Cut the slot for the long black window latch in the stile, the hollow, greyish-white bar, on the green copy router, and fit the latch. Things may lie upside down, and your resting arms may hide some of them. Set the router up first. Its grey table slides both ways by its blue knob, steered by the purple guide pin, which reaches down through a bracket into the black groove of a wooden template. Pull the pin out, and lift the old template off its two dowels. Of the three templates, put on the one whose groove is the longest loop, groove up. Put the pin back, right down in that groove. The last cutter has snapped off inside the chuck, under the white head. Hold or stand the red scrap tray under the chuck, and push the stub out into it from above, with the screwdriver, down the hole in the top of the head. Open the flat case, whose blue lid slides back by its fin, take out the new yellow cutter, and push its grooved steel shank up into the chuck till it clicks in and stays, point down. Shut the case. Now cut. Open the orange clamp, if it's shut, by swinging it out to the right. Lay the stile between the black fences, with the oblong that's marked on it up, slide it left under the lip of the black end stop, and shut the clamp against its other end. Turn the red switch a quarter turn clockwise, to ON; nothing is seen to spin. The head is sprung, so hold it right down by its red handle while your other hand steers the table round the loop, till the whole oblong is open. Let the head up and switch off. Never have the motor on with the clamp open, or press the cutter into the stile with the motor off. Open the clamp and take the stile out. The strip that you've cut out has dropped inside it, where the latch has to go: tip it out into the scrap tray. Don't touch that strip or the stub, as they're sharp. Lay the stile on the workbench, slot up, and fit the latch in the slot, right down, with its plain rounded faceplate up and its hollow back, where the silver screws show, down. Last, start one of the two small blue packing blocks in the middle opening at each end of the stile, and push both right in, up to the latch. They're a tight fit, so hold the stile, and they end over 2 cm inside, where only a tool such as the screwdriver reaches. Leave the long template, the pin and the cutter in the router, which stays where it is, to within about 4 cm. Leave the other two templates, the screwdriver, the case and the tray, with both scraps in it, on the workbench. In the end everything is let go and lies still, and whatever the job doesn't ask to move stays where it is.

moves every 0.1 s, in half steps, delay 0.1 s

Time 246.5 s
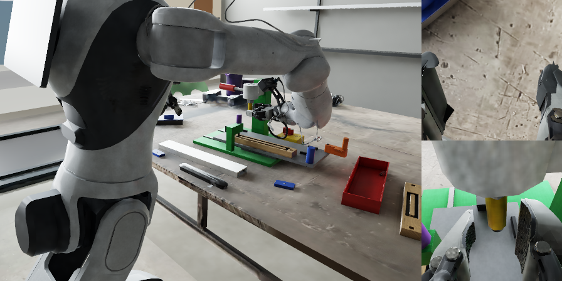C521 R538577530429519568569502572035e557518430 L464592571528586542586497449074e395474551

L515498425503558495500
L515498425503556495500e504484493
L515500425503556495500e507488496
L517500426502556492500
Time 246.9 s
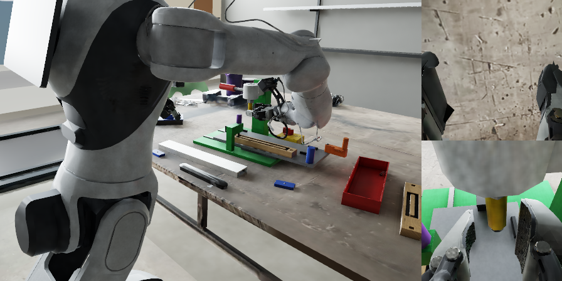C521 R538577530429519568569502572035e557518430 L469591556548583528556496417074e397470549

L514500427503556495500
L514500429503556495500
L516502428504558493500
L516502428504556493500
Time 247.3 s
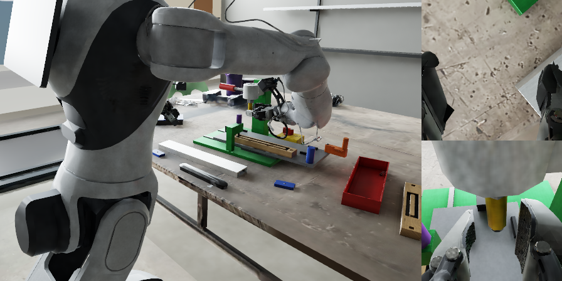C521 R538577530429519568569502572035e557518430 L475591540560580506516496401074e402467548

L516502428503556495500
L518500426504558493500e536502503
L520498429504558493500e536506503
L518498428504556493500
